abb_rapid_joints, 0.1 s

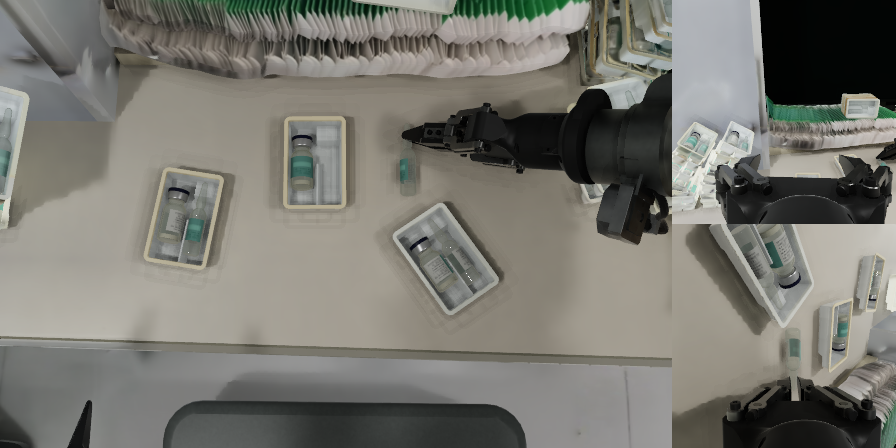R joints -3 49 -74 62 -51 28 16, 547 -70 13, 26 74 -62, 0 64 77, 10. L joints 126 -75 -37 -136 -9 -2 1, 289 208 222, 94 -16 -30, -16 -99 0, 89. Camera 288 -3 714, 23 1 -97, 1 -100 -1
T_ROB_R: MoveAbsJ [-2.5,48.7,-74.3,62.4,-51.2,27.6,16.0], vmax, fine, tool0;
T_ROB_R: g_MoveTo 10.0;
T_ROB_L: MoveAbsJ [126.2,-75.0,-36.6,-136.0,-8.7,-1.6,1.1], vmax, fine, tool0;
T_ROB_L: g_MoveTo 89.4;

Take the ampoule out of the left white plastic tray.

T_ROB_R: MoveAbsJ [-2.5,48.9,-74.4,62.0,-51.6,28.0,16.4], vmax, fine, tool0;
T_ROB_R: g_MoveTo 23.7;
